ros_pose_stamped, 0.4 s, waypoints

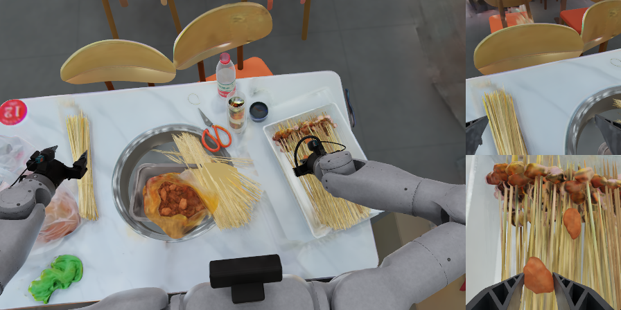R 416 -234 108, 49 8 -87, 27 -96 7, 20. L 457 430 233, 79 -20 -58, -25 -97 -2, 83. Camera 9 17 1285, 35 -2 -94, -10 -100 -1
right_pose: {position: {x: 0.4158, y: -0.2343, z: 0.1077}, orientation: {x: -0.956, y: -0.142, z: -0.256, w: 0.004}}
right_gripper: {position: 0.0203}
left_pose: {position: {x: 0.4569, y: 0.4302, z: 0.2327}, orientation: {x: 0.880, y: -0.119, z: 0.456, w: 0.051}}
left_gripper: {position: 0.0825}

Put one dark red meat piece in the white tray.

right_pose: {position: {x: 0.4287, y: -0.2568, z: 0.0892}, orientation: {x: -0.957, y: -0.139, z: -0.256, w: 0.002}}
right_gripper: {position: 0.0163}
left_gripper: {position: 0.0826}
